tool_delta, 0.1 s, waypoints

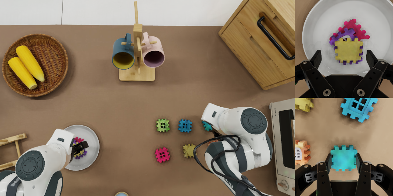R 273 884 19, -3 100 0, -31 -1 95, 51. L -296 869 -92, -3 100 -1, 90 3 44, 87. Camera 911, 1 99 15, 100 -1 0

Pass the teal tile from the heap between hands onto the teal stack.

R499499506500499501490 L502509503499500501501
